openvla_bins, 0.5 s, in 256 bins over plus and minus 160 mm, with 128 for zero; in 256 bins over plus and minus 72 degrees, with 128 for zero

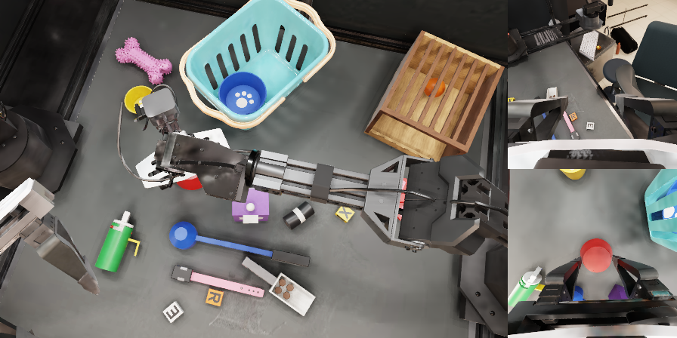R -121 -7 697, -11 5 99, 90 -43 12, 70. L -180 134 348, 56 69 45, -70 69 -20, 70. Camera 700, -1 -29 -96

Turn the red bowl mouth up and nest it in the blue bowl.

128 127 126 128 128 128 178 128 128 128 128 128 128 252
